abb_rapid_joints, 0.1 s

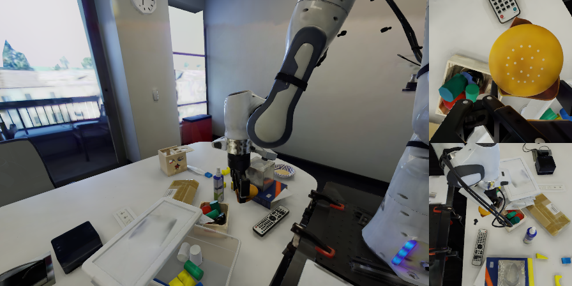R joints -16 12 25 -150 -14 159 -28, 408 90 206, -4 0 -100, -76 65 3, 68. Camera 148 523 591, 60 -71 -36, -77 -64 -2
MoveAbsJ [-16.1,12.4,25.3,-150.4,-14.3,159.0,-28.4], vmax, fine, tool0;
g_MoveTo 68.3;

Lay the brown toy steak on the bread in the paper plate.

MoveAbsJ [-25.9,10.5,22.4,-152.1,-12.6,161.6,-43.0], vmax, fine, tool0;
g_MoveTo 28.1;
